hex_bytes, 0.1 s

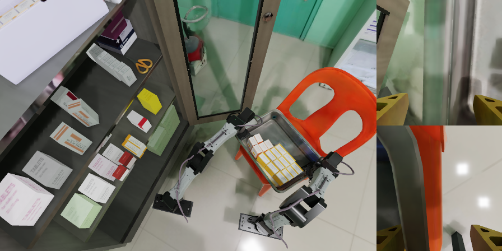R 492 1206 219, 14 99 9, 47 1 -88, 56. L 168 1214 485, 21 95 24, 50 11 -86, 56. Camera 1257, -10 91 40, 99 11 0

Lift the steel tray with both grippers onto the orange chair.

80E7FB72E7F48188036628017FF733803808802670
